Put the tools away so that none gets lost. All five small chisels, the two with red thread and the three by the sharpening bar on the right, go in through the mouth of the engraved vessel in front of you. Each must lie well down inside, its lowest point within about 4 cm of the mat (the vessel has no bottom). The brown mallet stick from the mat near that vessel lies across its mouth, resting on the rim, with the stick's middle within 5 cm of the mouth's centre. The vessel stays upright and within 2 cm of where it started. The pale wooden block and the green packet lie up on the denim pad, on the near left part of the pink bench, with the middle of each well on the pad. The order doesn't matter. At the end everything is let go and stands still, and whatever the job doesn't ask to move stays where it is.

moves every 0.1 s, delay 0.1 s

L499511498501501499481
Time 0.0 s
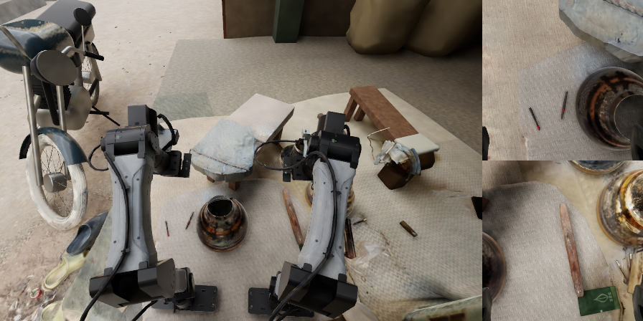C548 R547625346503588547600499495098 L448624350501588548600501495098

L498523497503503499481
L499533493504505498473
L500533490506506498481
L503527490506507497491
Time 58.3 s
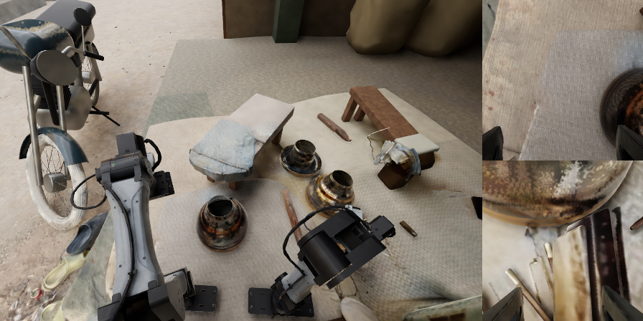C548 R596696335514580559598499479054 L435637338483591538593503535079

R498502500
hold
hold
hold
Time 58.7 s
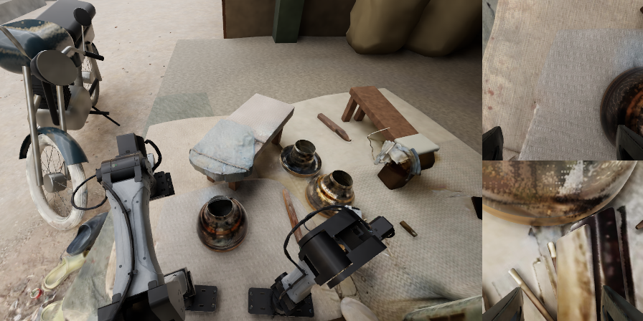C548 R596696335512580559598500480054 L435638338483591538593503535079

R503503499
R505505498
R508506496
R509505496
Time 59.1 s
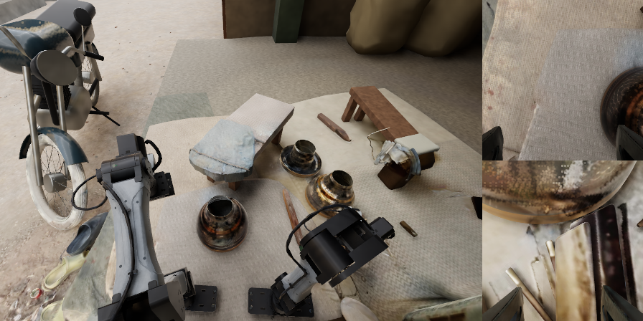C548 R596698334512580559598501479054 L435638338483591538594503535079

R508507498
R507509501
R504511501
R501514500
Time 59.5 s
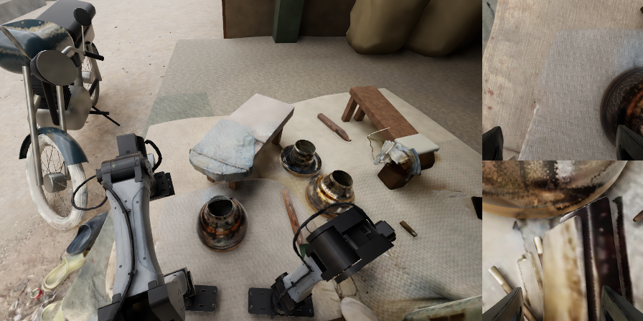C548 R598702334513579559598500479054 L435638338483591538593503535079

R499510499
R499505498
hold
R501500499
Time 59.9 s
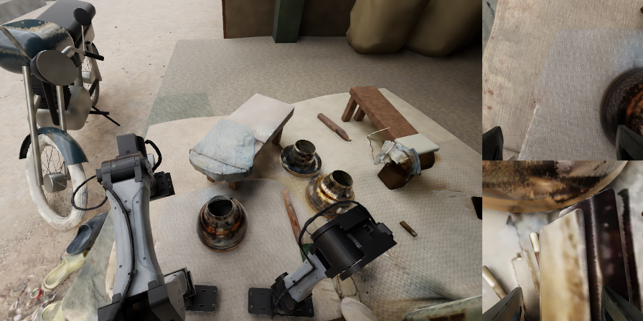C548 R598704334512580559598501479054 L435638338483591538593503536079

R501500499499500499468
R500500499499500499468
R501500499499500499485
R501500499499500499494
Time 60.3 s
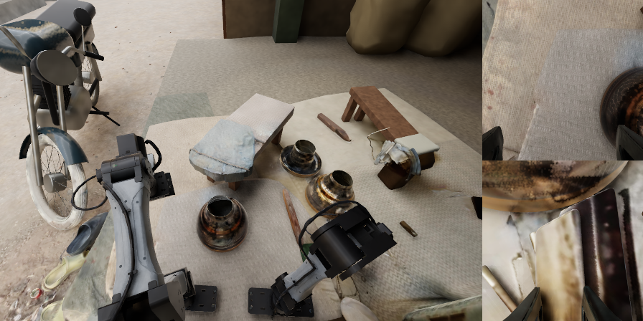C548 R598704334512580559598501479029 L435638338483591538593503536079

R501500499499500499494
R501500499499500499494
R503493501500500498504
R506487502500500497500
R507478503501500496500
R510469504501500495500
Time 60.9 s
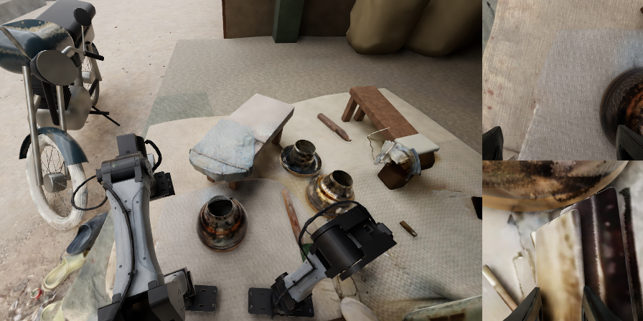C548 R597704334511580558598502479029 L435638338483591538593503536079

R513464506502500494500
R514464506502500493500
R511471505502500494500
R510477504501500495500
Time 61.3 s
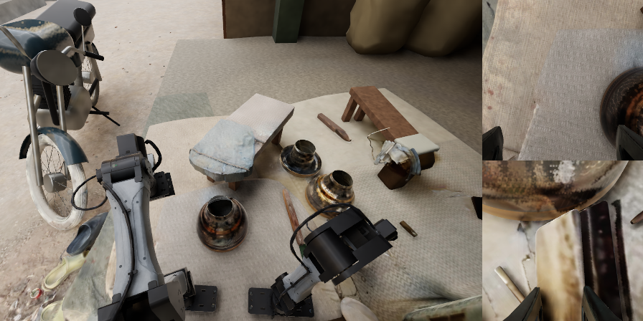C548 R598697334512580559598501479029 L435638338483591538593503536079

R508484503501500496500
R507489502501500497500
R505492502500500497500
R504494501
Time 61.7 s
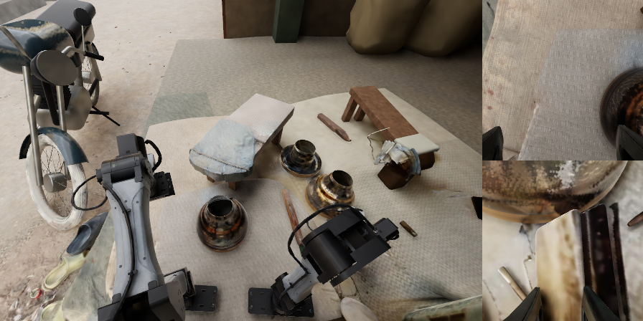C548 R598697334512580559598501479029 L435638338483591538593503536079

R502497500500500498500
R502497500
R502497500
R502497500
R502497500
R502497500
R501498500
R501497500
R501498500
R500497500
R500497500
R500498500
R500498500
R500497500
R500497500
R501497501
R501497500
R501497500
R501497501
R501497500
R501497500
R501497501
R500497501
R501497500
R501497500
R500497501
R500497501
R502474502502499497490
R504450504503498495490
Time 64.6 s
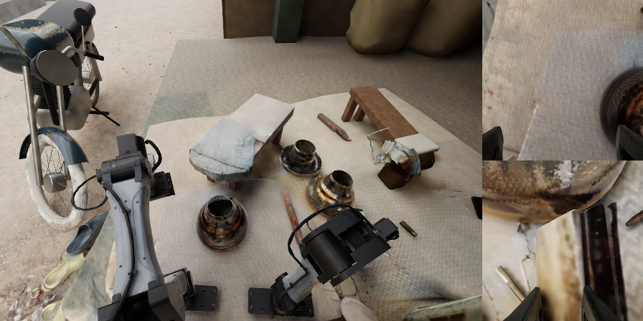C548 R598697334512580558598501480029 L435638338483591538593503536079

R497431509504497494490
R493422515505496492490
R480429516504495494490
R471436519503494495490
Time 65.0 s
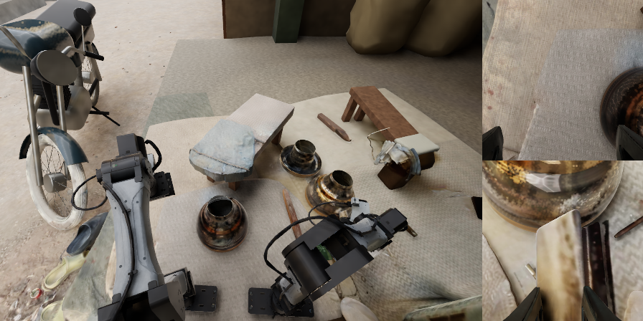C548 R593676335512579560599498484029 L435638338483591538593503536079

R466443522502495496490
R463447524502495497490
R460451526502496499490
R458455527502496500490
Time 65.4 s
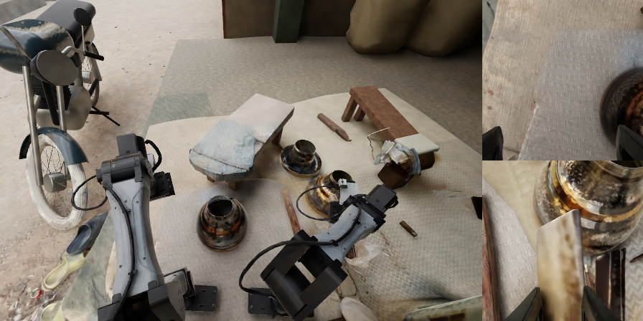C548 R581662341508579561600495493029 L435638338483591538593503536079

R462460525502498500490
R467465522501499500490
R471469519501500501490
R471472520500500501490
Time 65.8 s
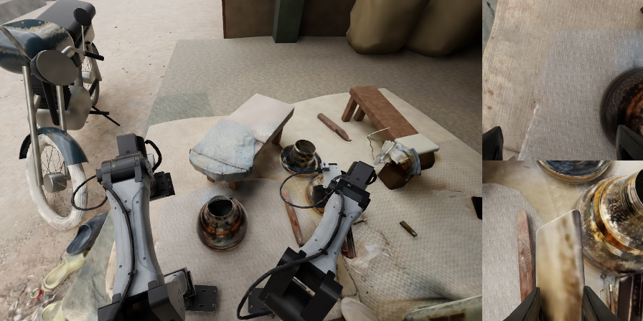C548 R567652349503578562600495502029 L435638338483591538593503536079

R469474521500499501490
R470477521500499501490
R471479521499500501490
R471480521499500500490
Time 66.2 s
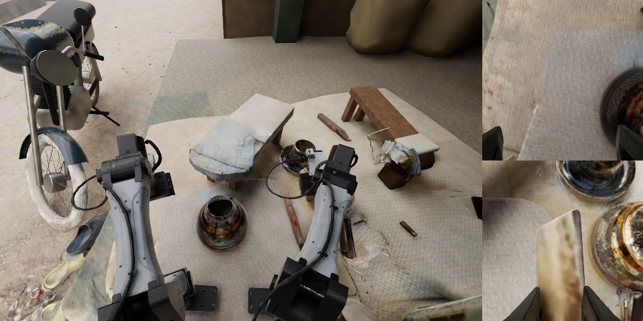C548 R555645355499578562599494508029 L435638338483591538593503536079

R470477521500500500490
R481482514
R480483514500502500490
R475483516500500500490
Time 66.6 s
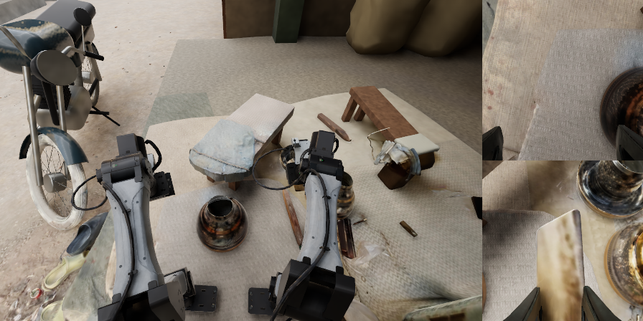C548 R545639361497578562599494513029 L435638338483591538593503536079

R468480521501499500490
R479484515
R479486515500501500490
R474485516500500499490
